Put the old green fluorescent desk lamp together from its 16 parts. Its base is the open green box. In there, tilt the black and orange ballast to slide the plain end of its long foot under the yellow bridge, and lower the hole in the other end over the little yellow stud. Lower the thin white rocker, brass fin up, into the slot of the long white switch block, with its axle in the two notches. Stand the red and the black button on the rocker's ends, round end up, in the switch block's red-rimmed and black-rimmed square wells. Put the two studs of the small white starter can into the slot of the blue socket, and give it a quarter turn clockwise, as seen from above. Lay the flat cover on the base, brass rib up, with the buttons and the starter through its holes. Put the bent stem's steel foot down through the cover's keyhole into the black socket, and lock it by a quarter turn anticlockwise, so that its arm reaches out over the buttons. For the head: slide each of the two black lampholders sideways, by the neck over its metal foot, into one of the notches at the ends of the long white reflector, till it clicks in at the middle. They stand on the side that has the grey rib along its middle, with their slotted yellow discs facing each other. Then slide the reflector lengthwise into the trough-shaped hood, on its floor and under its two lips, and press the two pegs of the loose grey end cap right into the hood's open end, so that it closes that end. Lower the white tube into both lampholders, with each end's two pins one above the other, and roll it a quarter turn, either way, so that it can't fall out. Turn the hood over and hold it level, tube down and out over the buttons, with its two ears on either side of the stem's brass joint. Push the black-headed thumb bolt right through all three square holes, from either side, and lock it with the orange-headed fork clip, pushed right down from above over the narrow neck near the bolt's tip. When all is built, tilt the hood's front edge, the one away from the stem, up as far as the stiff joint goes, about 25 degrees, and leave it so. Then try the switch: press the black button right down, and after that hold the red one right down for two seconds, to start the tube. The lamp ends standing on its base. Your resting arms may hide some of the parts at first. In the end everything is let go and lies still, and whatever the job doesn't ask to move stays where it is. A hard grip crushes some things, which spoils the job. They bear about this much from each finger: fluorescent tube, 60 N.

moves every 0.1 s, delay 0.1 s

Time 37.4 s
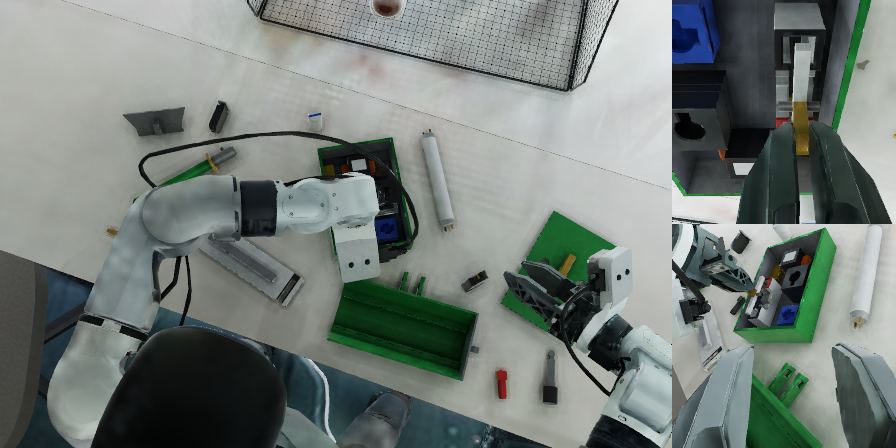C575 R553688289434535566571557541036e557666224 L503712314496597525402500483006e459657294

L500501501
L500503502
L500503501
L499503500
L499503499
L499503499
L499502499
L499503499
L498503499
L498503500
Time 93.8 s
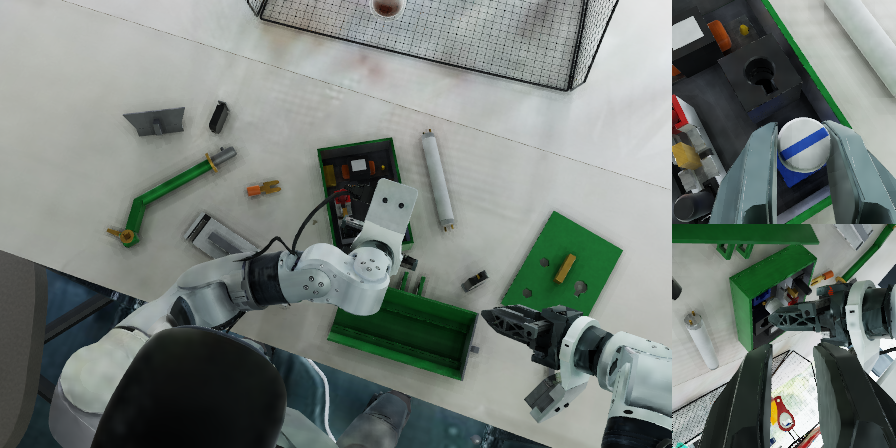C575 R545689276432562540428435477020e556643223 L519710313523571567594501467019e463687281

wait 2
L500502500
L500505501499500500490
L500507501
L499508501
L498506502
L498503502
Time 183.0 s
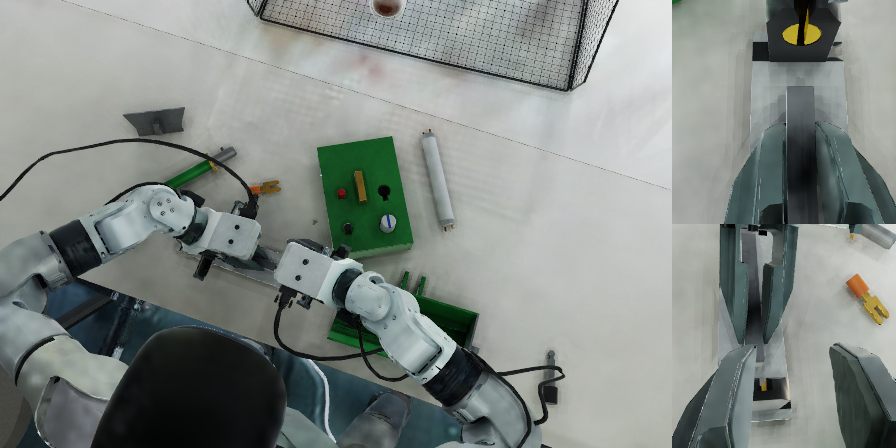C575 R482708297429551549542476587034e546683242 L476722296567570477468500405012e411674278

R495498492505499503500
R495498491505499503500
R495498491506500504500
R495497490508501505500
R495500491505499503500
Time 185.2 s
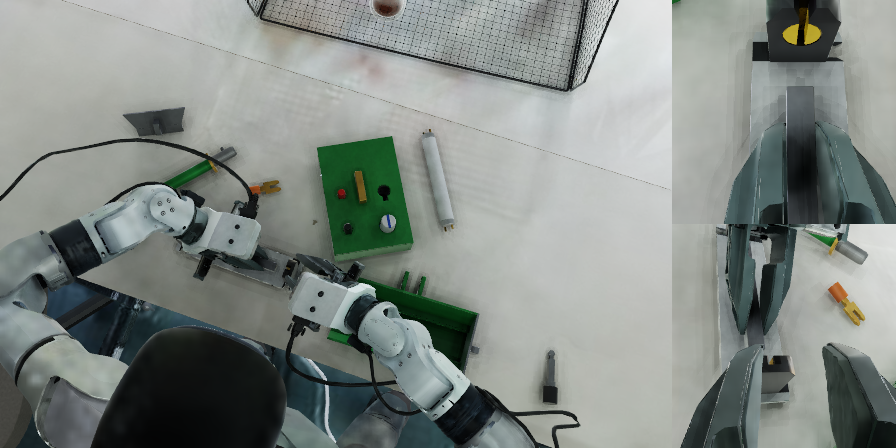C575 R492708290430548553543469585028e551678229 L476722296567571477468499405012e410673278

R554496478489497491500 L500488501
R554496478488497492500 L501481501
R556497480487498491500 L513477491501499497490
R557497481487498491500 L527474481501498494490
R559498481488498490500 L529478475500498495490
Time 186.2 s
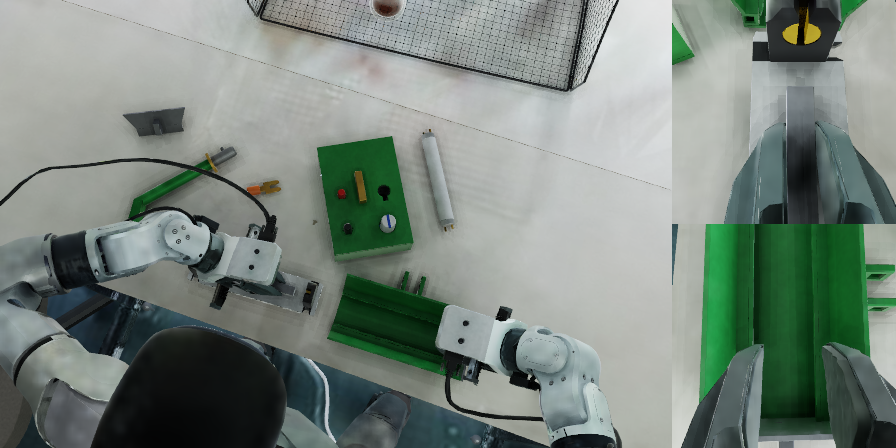C575 R541710269447582518528497596028e557656218 L484714286567571479474497404012e410671279

R541506488494500492500e500508502 L505493498502502497490
R530507492496501495500 L505493499501502497490
R519503496499501497500 L505493499501502497490
R513499500500502497500 L505493499501502497490
R508496502501502498500 L504494499501501497490
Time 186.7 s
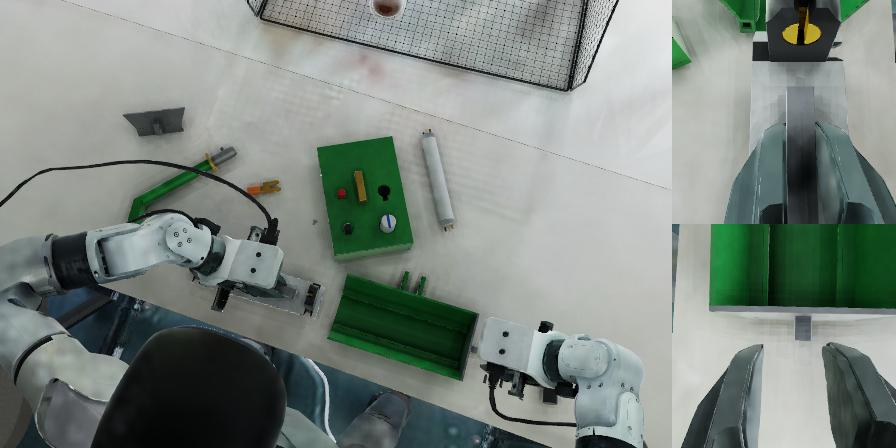C575 R548713265450586512526501597028e557658219 L484713286568571480473498404012e410671279

R506496503 L503495499
R506496503 L502497500
R507496503
R505497502
R503498502
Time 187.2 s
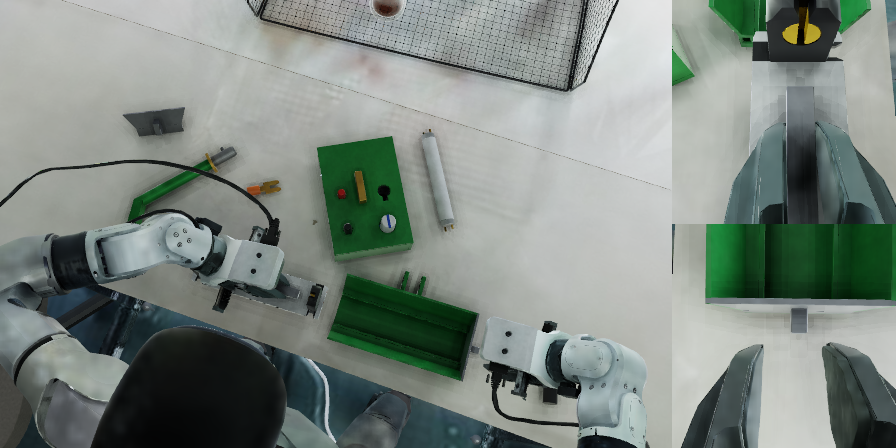C575 R550713266451586514527500596028e557658219 L485712285569570479472499404012e410671279

R501498501
hold
hold
hold
hold
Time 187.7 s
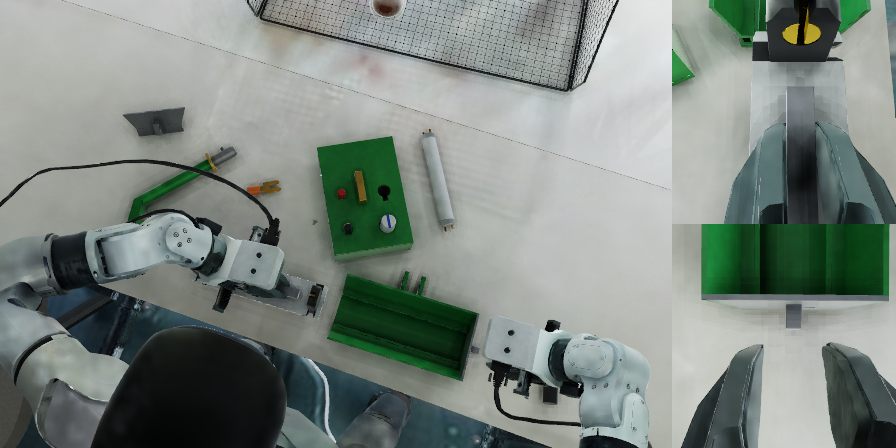C575 R550712266451586514528500596028e557658219 L485712285569570479472499404012e410671279

R497508501
R494515502
R492519502
R493517500
R494513500
R494511500
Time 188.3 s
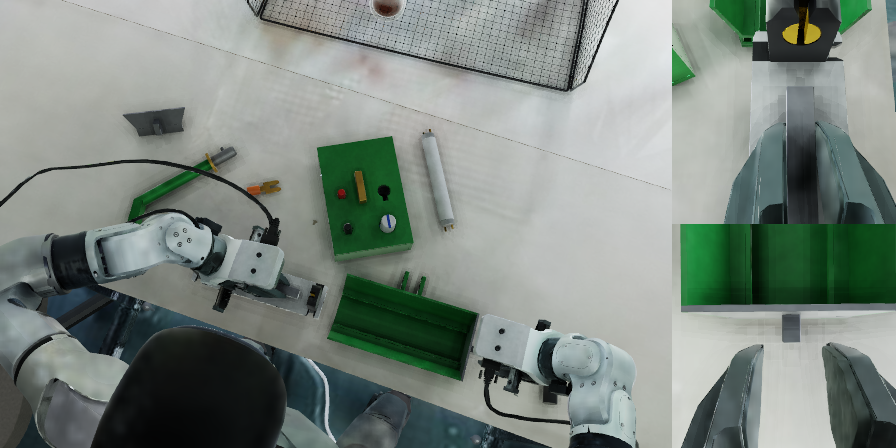C575 R548718267452586515529500596028e557661219 L485712285569570479472499404012e410671279

R494510500
R494509500
R494509500
R494510501
R495508500
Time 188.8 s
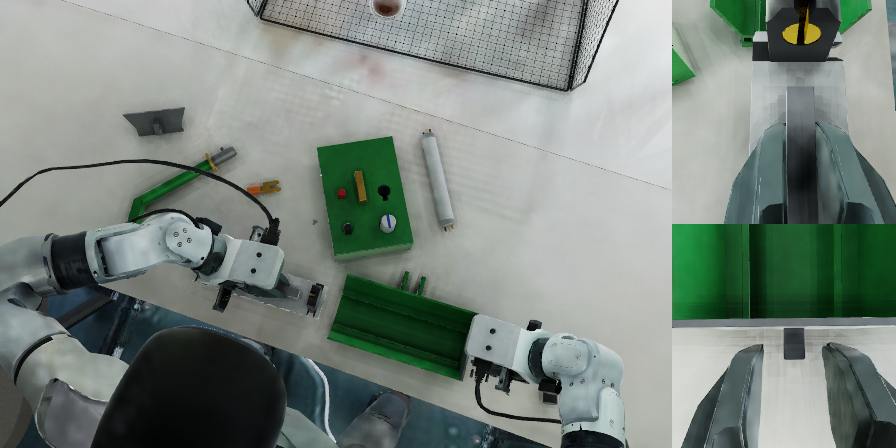C575 R546721268452586515529500596028e557663220 L485712285569570479472499404012e410671279

R497505499
R498503499
R498503499
R498503499
R498502499
R498501499
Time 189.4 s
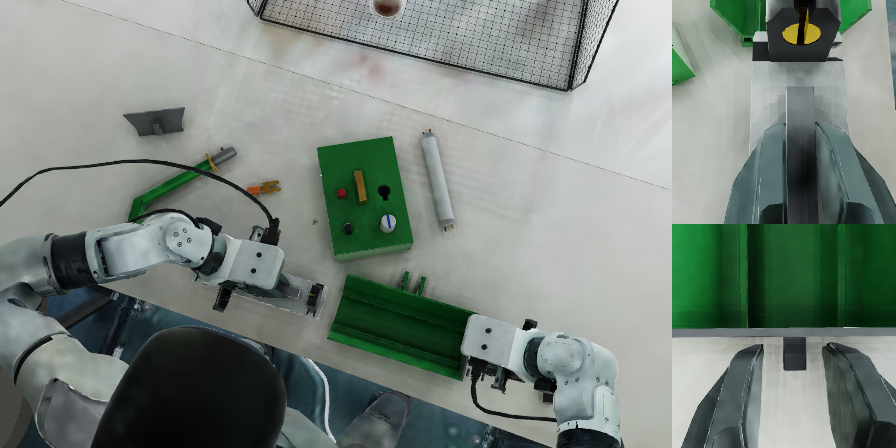C575 R546722268452586514528500596028e557664220 L485712285569570479472499404012e410671279

hold
hold
hold
hold
R500500500500500500472
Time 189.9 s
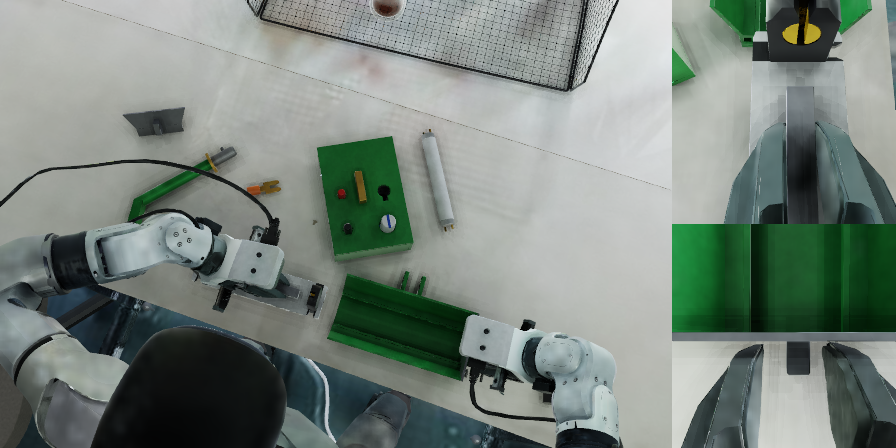C575 R545722268452586514528500596028e557664220 L485712285569570479472499404012e410671279

R500500500500500500472
R500500500500500500487
R500500500500500500492
R500500500500500500492
R500500500500500500492
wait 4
L503511499
L506522499
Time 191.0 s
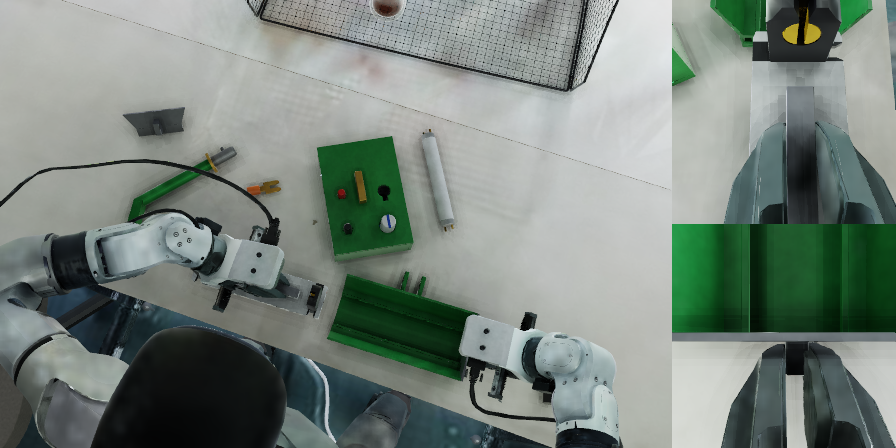C575 R545722268452586514528500596009e557664220 L486713285569569479472498404012e411673279

L506527498
L504526498
L502516498
L500509498
L499504497
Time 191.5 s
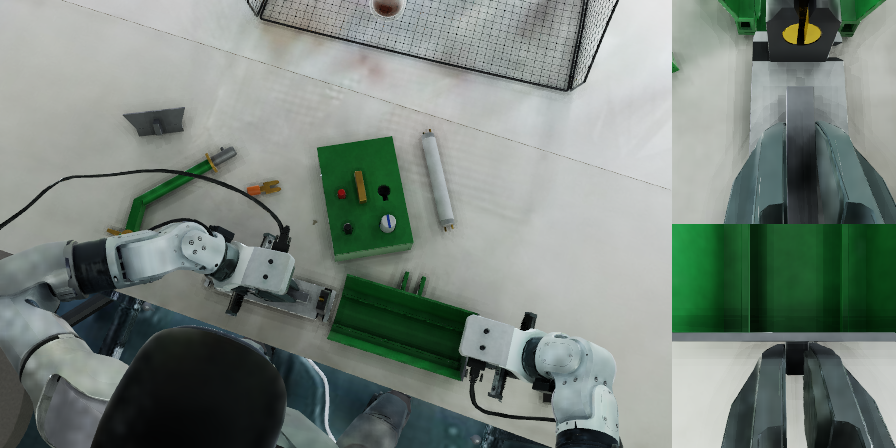C575 R545722268452586514528500596009e557664220 L487720285569570480473499404012e413677279

L500503497
L500502497
L500502497
L500501497
L500501498
hold
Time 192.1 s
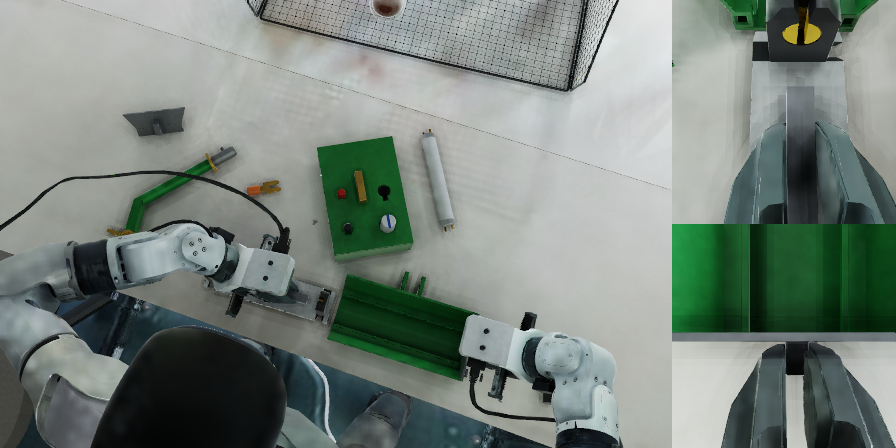C575 R545722268452586514528500596009e557664220 L487721285569570480473499404012e413677279

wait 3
L504499499
L507499499501500500490
L505500500
hold
hold
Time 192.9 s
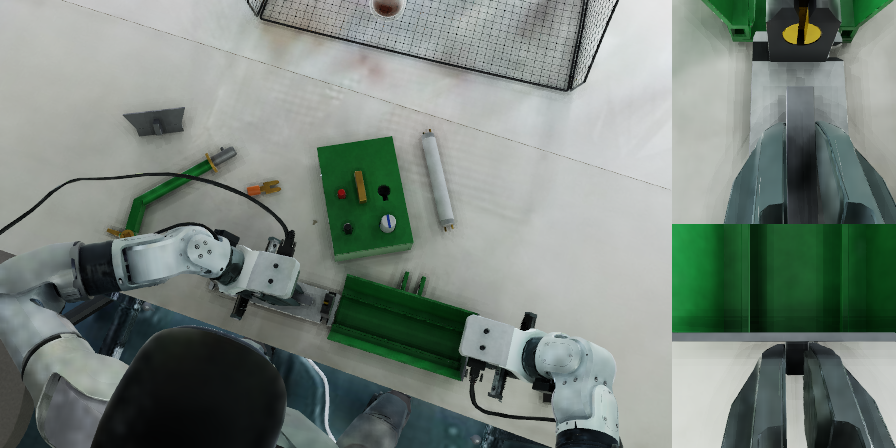C575 R545722268452586514528500596009e557664220 L489721284569570480473499404012e414678280

hold
hold
hold
L501499500
L502499500
L502499499
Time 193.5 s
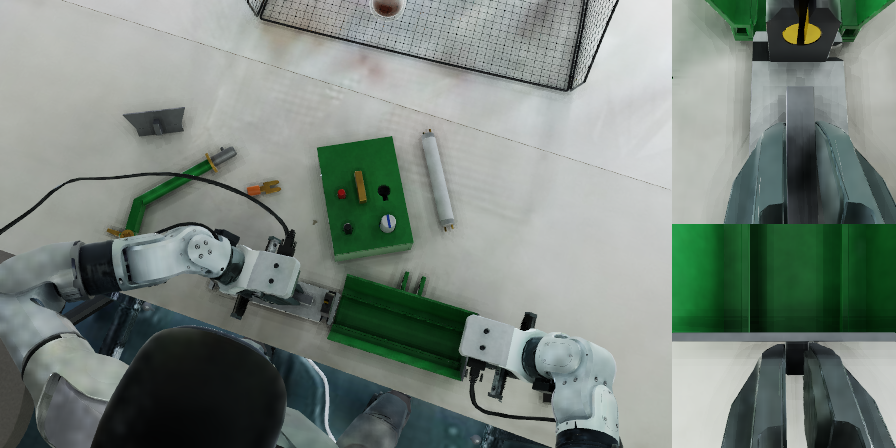C575 R545722268452586514528500596009e557664220 L489721284569570480473500404012e414678280

L502500499
L502499498
L503498498
L502498498
L502497497
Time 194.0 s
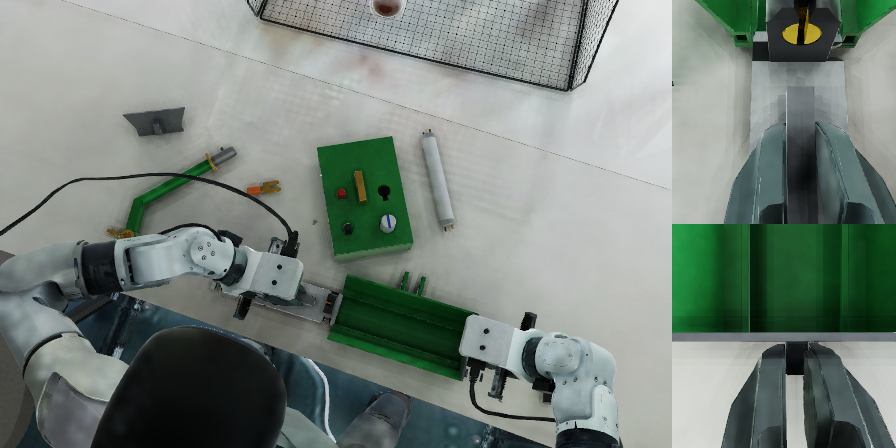C575 R545722268452586514528500596009e557664220 L490721284568571481473500404012e415678280

L501498497
L501498497
L501499498
L502500498
L502500499
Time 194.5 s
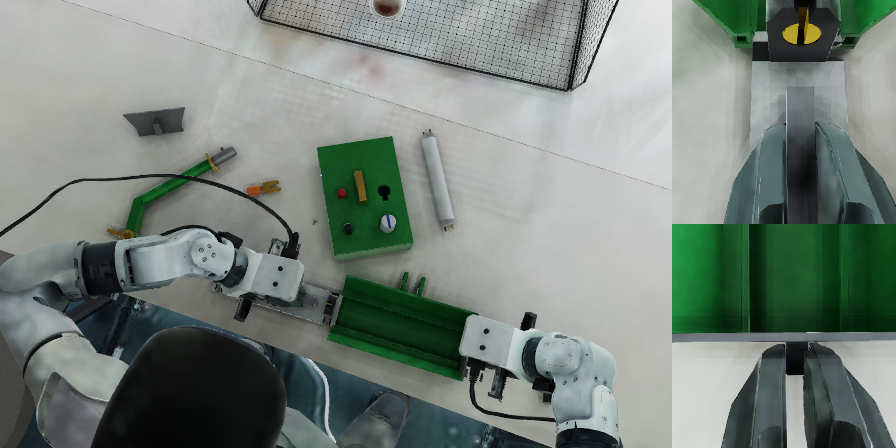C575 R545722268452586514528500596009e557664220 L490721284568571481473500404012e415678280

L502500500
L502498501
L502497501
L502496501
L502495500
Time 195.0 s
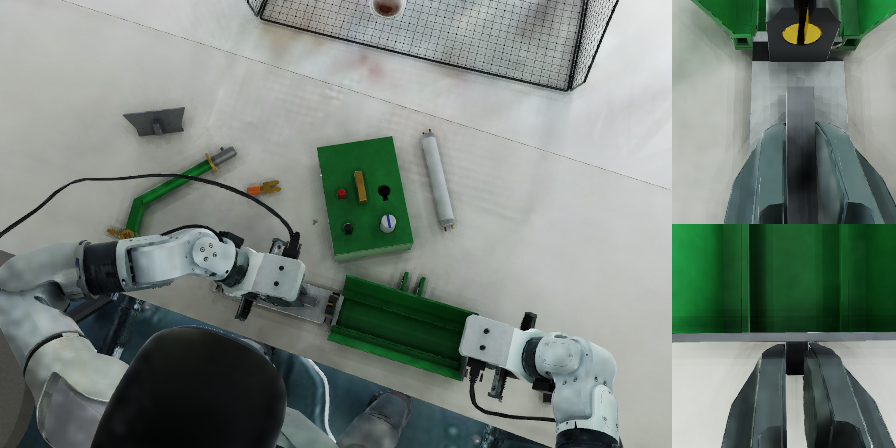C575 R545722268452586514528500596009e557664220 L490721284568571481473500404012e415678280

L502495498
L502495497
L504497498
L505498499
L507500499
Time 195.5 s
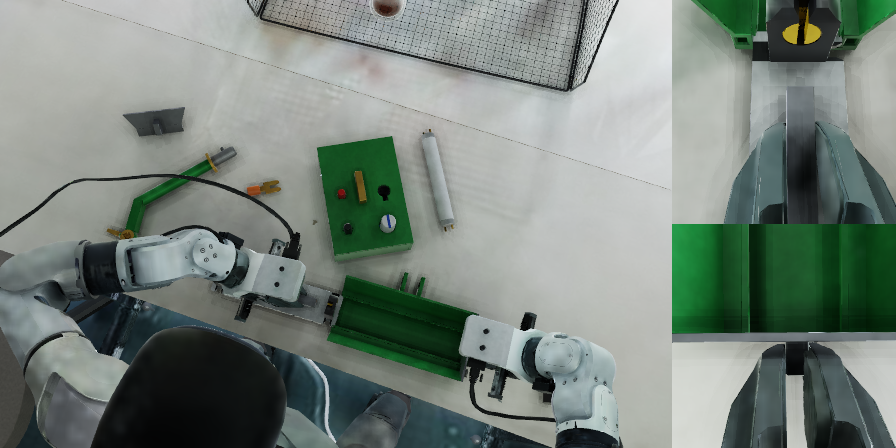C575 R545722267452586514528500596009e557664220 L491721284568571481473499404012e416678281

L507501500
L505500501
L502500501
hold
hold
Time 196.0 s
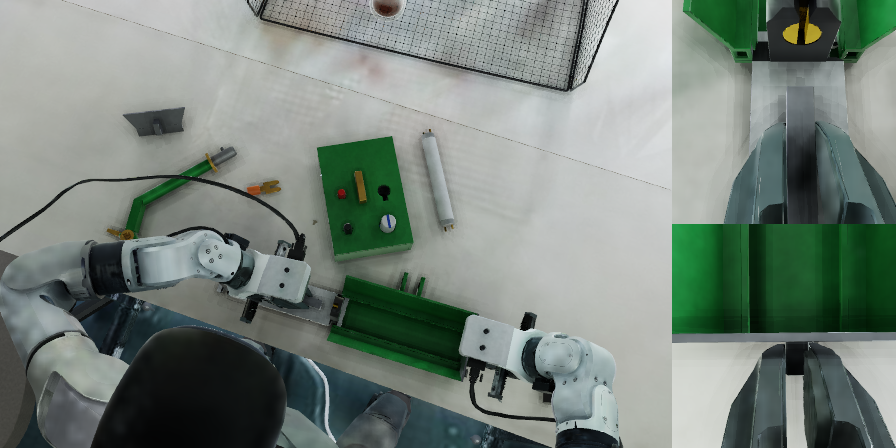C575 R545722268452586514528500596009e557664220 L492721283568570480473500404012e418680281

L508500499
L515500497
L519500495
L518501495
L517501495
L518501494
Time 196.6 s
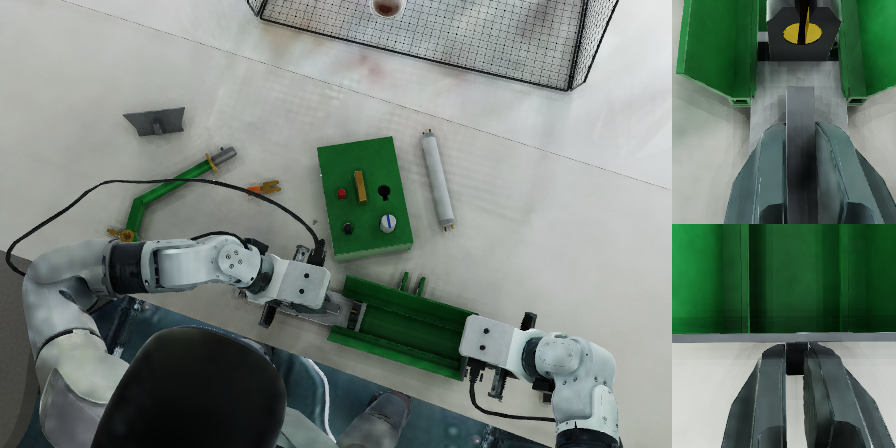C575 R545722268452586514528500596009e557664220 L500721281569570480472500404012e424683283

L518501494
L518501494499499499490
L518501494
L519500494
L520501494
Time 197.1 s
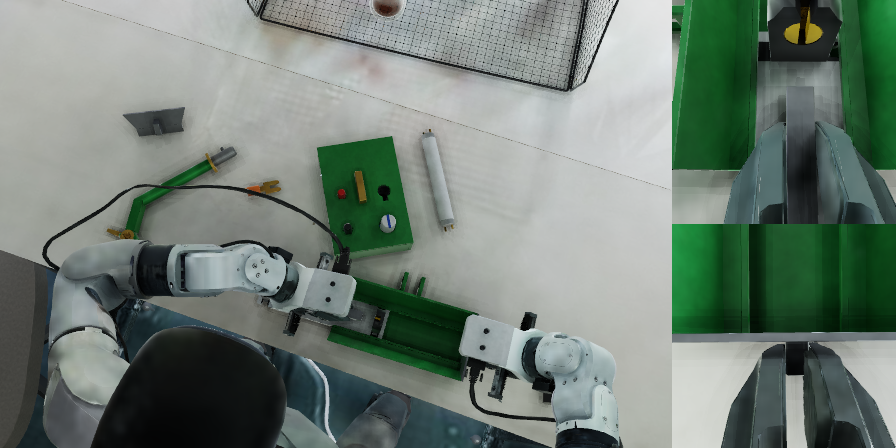C575 R545722268452586514528500596009e557664220 L508721279569570481473500404012e432686285

L519501494
L519500494
L519500493
L520501493
L519501494
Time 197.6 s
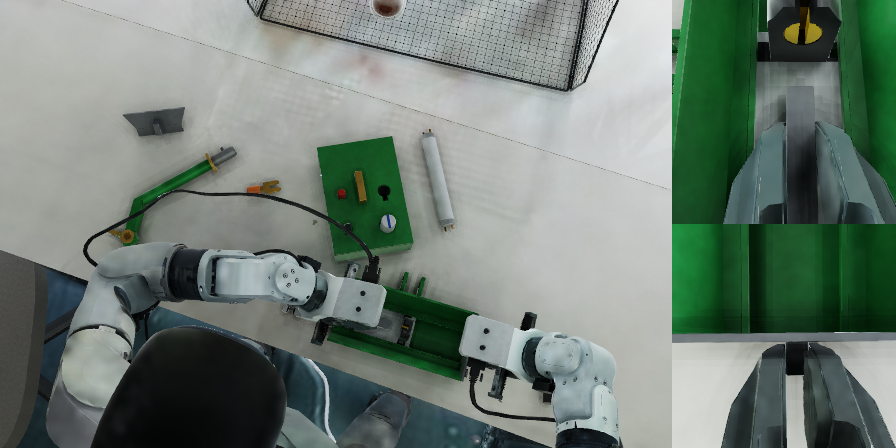C575 R545722268452586514528500596009e557664220 L518721276569569481473500404012e442688285

L519501494
L519501494
L519501494
L518501495
L512501497
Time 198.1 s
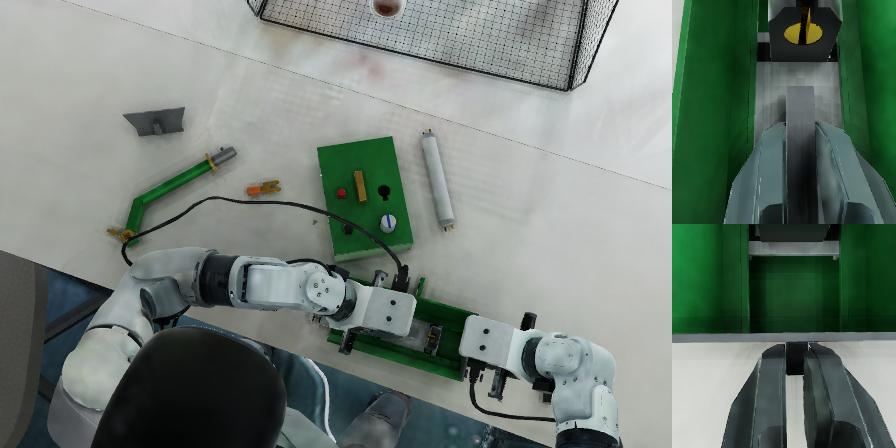C575 R545722267452586514528500596009e557664220 L526721273569569481473500404012e449689284

L510501497
L510501497
L510501496
L508501497
L506501497
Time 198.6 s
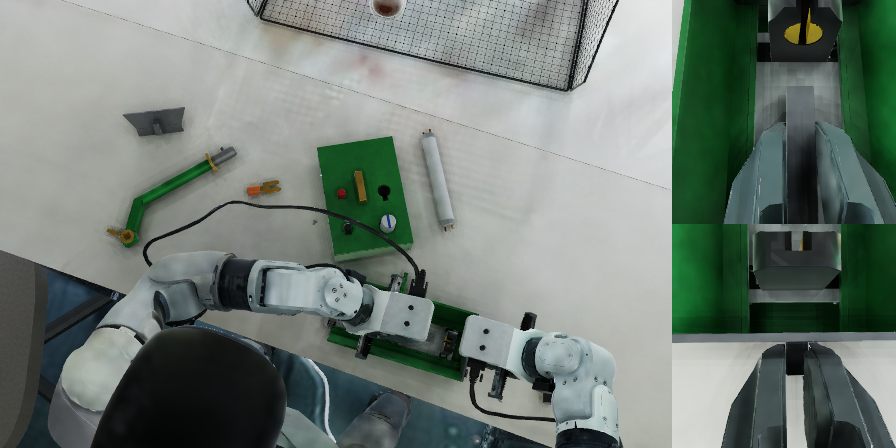C575 R545722267452586514528500596009e557664220 L530721272569569481473500404012e454689283

L506501497
L505500497
L505500497
R499501500 L505500497
R498502500 L505500497
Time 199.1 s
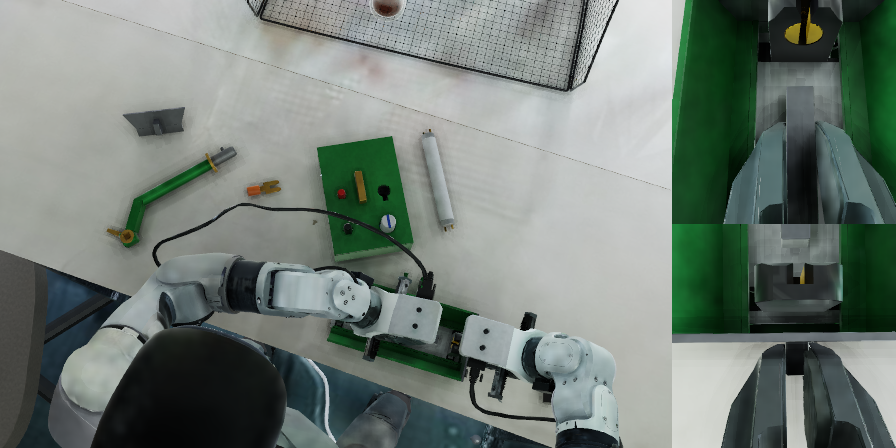C575 R545722268452586514528500596009e557664220 L532721272569570481474500404012e456688283

R499502500 L503500497
R499502500 L502500498
R499502500 L501500498
R499502500 L501500498
R499502500 L501500498
R499502500 L501500498
R499502500 L501500498
R499502500 L501500498
R499502500 L501500498
R499502500 L501500498
R499502500 L501500498
R499502500 L501500498
R499502500 L501500498
R500501500 L501500499500500500514
R501500499 L500500499500500500507
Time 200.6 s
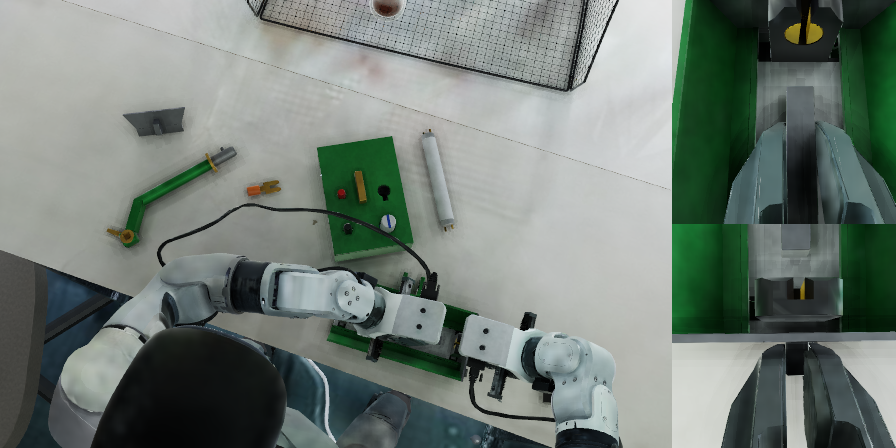C575 R545722268452586514528500596009e557664220 L533721272569570481474500404014e457688282

hold
hold
L497497502
L496494502
L492486503
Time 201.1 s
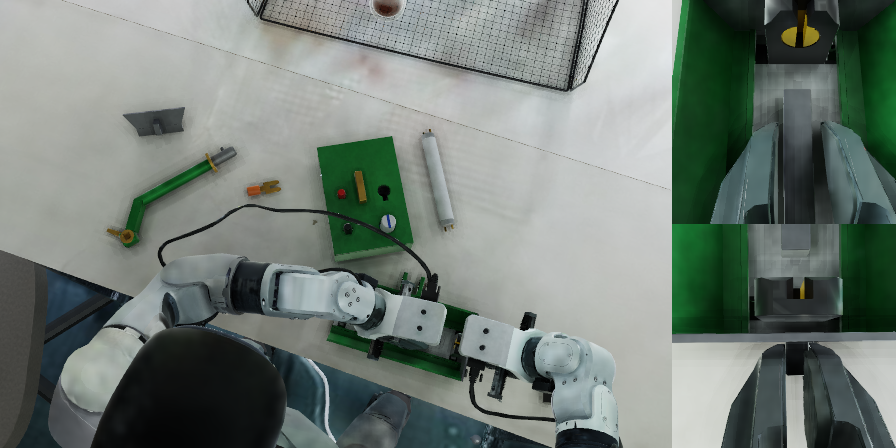C575 R545722268452586514528500596009e557664220 L532720272569570481473500404019e456688283

L489480504
L487476504
L487475503
L471478517500491500500
L455483530500483500500
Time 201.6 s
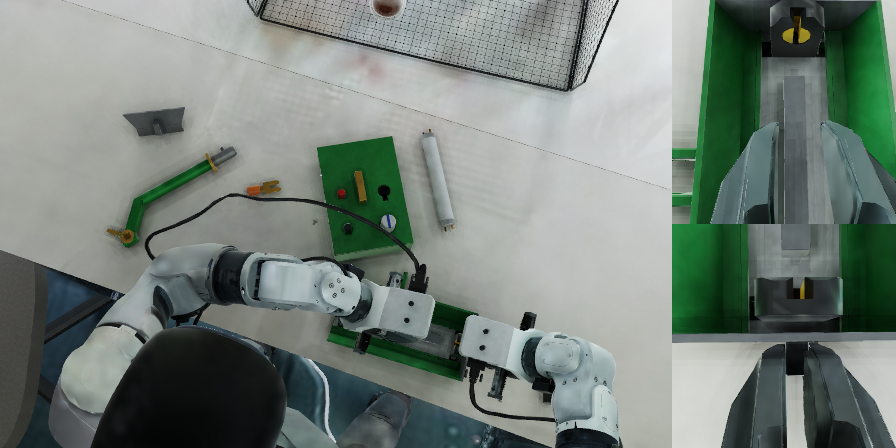C575 R545722268452586514528500596009e557664220 L526712274569570483476500403019e451688284

L444488538500473499500
L442490541501468499500
L442491542502465499500e458511486
L441493542502464499500
L444494536501464498500
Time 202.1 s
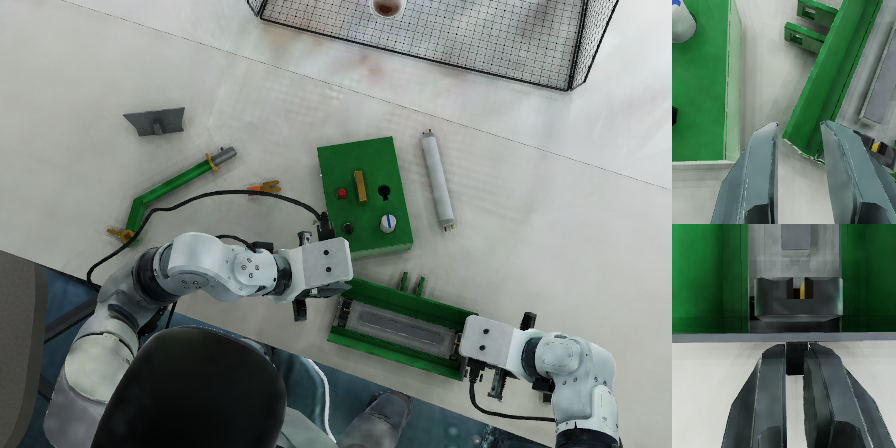C575 R545722268452586514528500596009e557664220 L498709295567570524532502405019e433692278

L444494538501462498500
L443495540501461498500e454489484
L444495540501461497500e456486484
L446496541502461497500
L447496541502461496500
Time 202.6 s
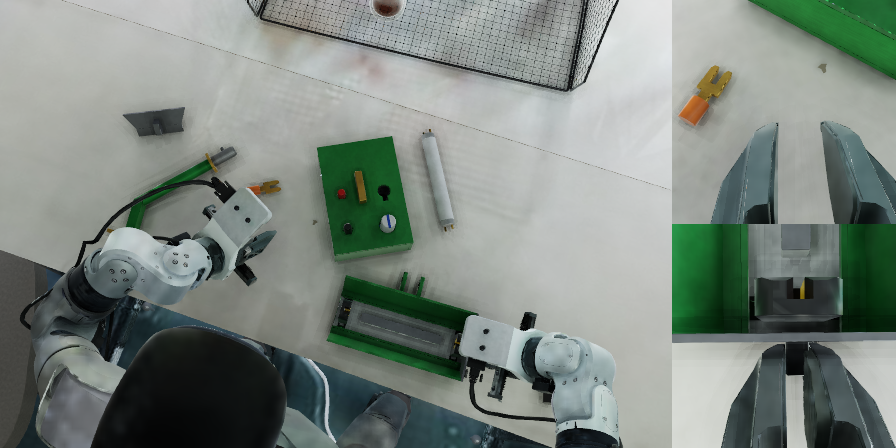C575 R545722268452586514528500596009e557664220 L472708313543568560580502440019e418692270

L442499544502460497500
L438501546501459499500
L437503546501460500500
L438505544501462500500
L444505540501468500500
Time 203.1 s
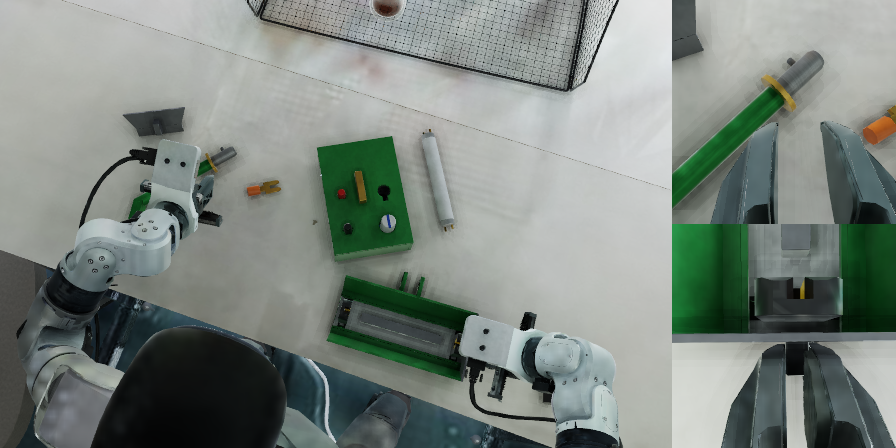C575 R545722268452586514528500596009e557664220 L449709330508566575599500488019e416692268

L450506537501473500500
L462506528500483500500
L472506520500490500500
L484503510500495501500
L490500505
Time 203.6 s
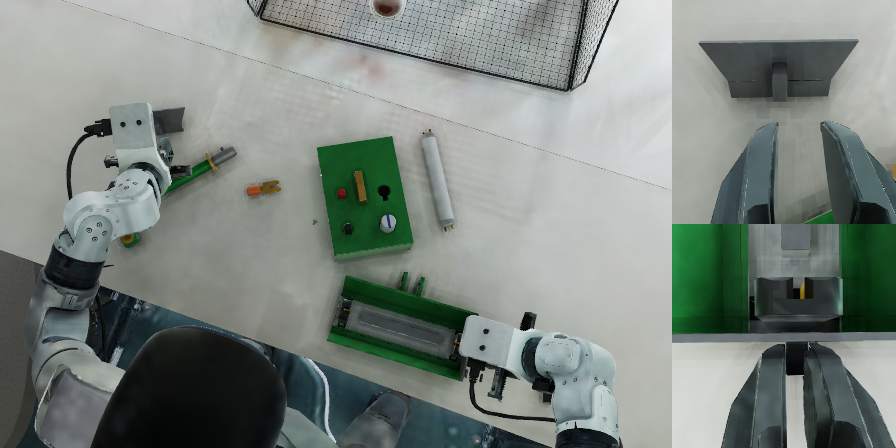C575 R545722268452586514528500596009e557664220 L435712341489566574599500514019e417692270

L495498502
L496499501
L497499501
L497498501
L497499501
L498499501
